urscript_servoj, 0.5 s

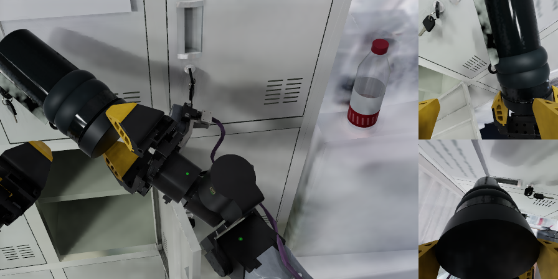R joints 30 43 38 26 -20 92, 222 -34 638, 58 74 34, 28 21 -94, 87. L joints -58 37 61 -31 -30 -54, 189 83 622, 88 -47 -10, -23 -59 78, 93. Camera -230 -77 1112, 66 -13 -74, -16 -99 3
servoj([0.5284, 0.7537, 0.6670, 0.4610, -0.3551, 1.6092]) # right
rq_move(15) # right
servoj([-1.0123, 0.6398, 1.0600, -0.5342, -0.5149, -0.9492]) # left
rq_move(0) # left

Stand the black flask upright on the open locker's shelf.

servoj([0.2306, 0.6079, 0.7852, -0.0475, -0.7055, 1.5660]) # right
rq_move(125) # right
servoj([-0.8135, 0.4780, 0.8518, -0.4335, -0.1944, -0.4664]) # left
